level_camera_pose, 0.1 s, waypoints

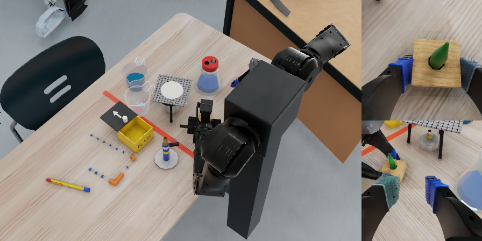R 195 1072 859, -91 41 -9, -10 0 100, 28. L 93 1179 794, 8 67 73, 99 0 -11, 44. Camera 1206, 1 83 56, 100 -1 0
R549768465409541491490500600028 L523795448508567573599500489044

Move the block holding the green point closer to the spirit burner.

R549768465409541492491500600029 L523796449508567574599500489000
